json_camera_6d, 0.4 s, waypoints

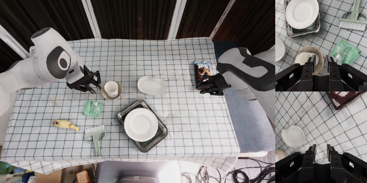R 309 -12 774, -42 28 86, 73 67 14, 24. L -201 -11 765, 33 55 77, -87 50 3, 24. Camera 865, -1 -40 -92
{"right": {"position": [0.309, -0.012, 0.774], "rotation": [0.538, -0.692, 0.482, 0.732, 0.667, 0.141], "gripper": 0.024}, "left": {"position": [-0.201, -0.011, 0.765], "rotation": [0.368, 0.676, -0.639, -0.868, 0.497, 0.025], "gripper": 0.024}}

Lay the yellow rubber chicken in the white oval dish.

{"right": {"position": [0.307, -0.007, 0.767], "rotation": [0.546, -0.688, 0.478, 0.730, 0.671, 0.132], "gripper": 0.024}, "left": {"position": [-0.309, 0.058, 0.739], "rotation": [0.730, 0.519, -0.444, -0.659, 0.706, -0.258], "gripper": 0.024}}
